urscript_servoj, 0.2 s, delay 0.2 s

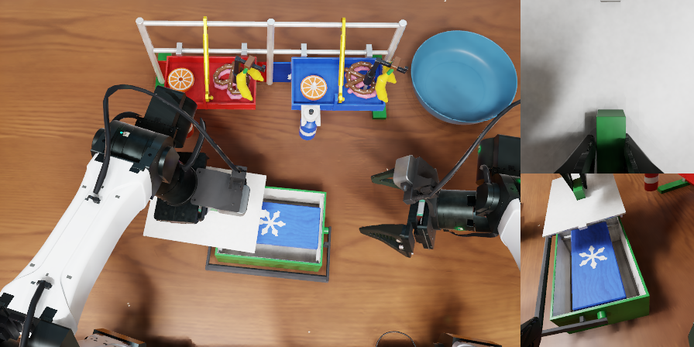R joints -8 79 45 -50 -64 -73, 242 -136 156, 18 88 -44, 94 -28 -19, 87. L joints -17 85 65 -64 17 80, 250 126 136, 2 -29 -96, -99 14 -7, 16. Camera 28 32 901, 33 1 -94, 1 -100 -1
servoj([-0.1320, 1.3828, 0.7783, -0.8728, -1.1183, -1.2696]) # right
rq_move(8) # right
servoj([-0.3054, 1.4883, 1.1276, -1.1108, 0.2887, 1.3944]) # left
rq_move(209) # left

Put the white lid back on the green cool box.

rq_move(9) # right
servoj([-0.4645, 1.5230, 1.1777, -1.0492, 0.2847, 1.1846]) # left
rq_move(229) # left
